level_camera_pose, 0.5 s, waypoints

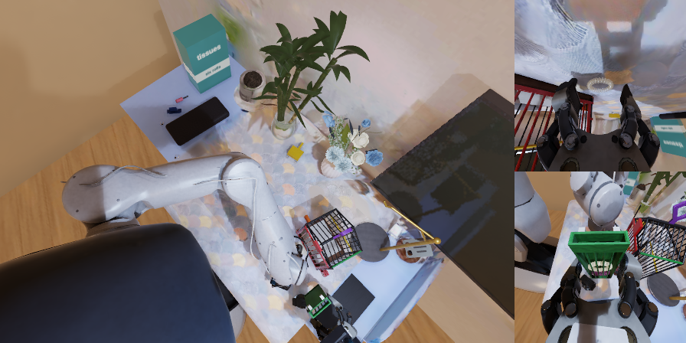R 175 807 -89, -54 30 79, 78 -16 60, 68. L 111 1003 82, 11 95 29, -94 0 35, 72. Camera 1020, 0 93 36, 100 0 0
R544702228446530579578484560068 L528751270511595529406500535072

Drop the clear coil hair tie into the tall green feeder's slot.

R544702228446530579578483560052 L528752271511595529406500535029
